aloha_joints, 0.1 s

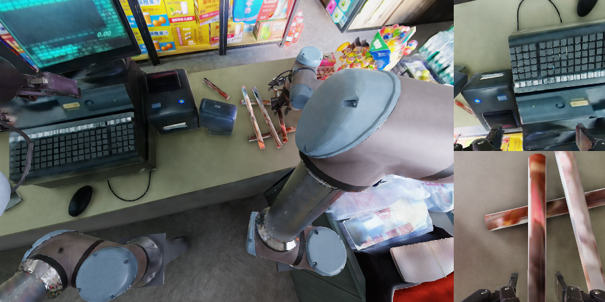R joints 72 -69 111 -132 -90 -15, 560 -326 38, 1 0 -100, 4 100 0, 46. L joints 71 -126 111 -103 -82 -16, 377 332 421, 48 -1 -88, 1 100 -1, 87. Camera 77 2 761, 38 -7 -92, -9 -100 4
[1.238, -2.195, 1.942, -1.790, -1.429, -0.274, 1.00, 1.250, -1.203, 1.932, -2.297, -1.573, -0.266, 0.52]

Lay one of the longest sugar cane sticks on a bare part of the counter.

[1.238, -2.195, 1.942, -1.790, -1.429, -0.274, 1.00, 1.246, -1.199, 1.930, -2.290, -1.568, -0.269, 0.06]
